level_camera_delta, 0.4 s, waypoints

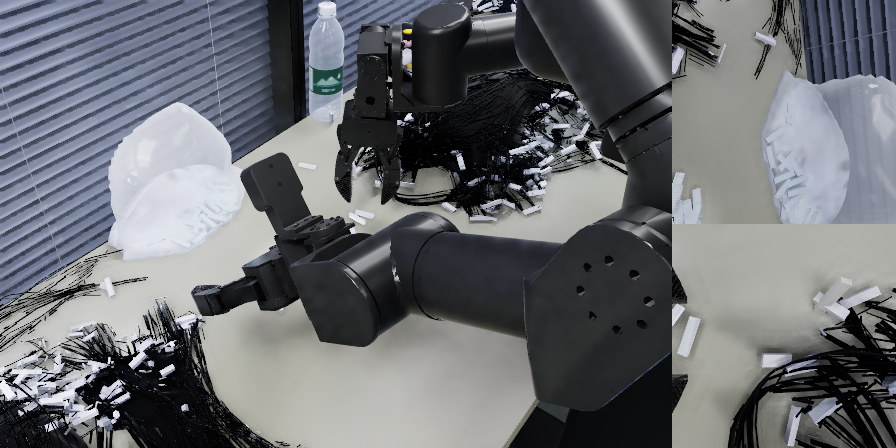R 48 663 904, -1 100 5, 100 2 -9, 45. L -128 611 659, -56 58 59, 74 2 67, 105. Camera 707, 0 63 78, 100 0 0

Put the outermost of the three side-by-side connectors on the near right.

R500517510495538500497
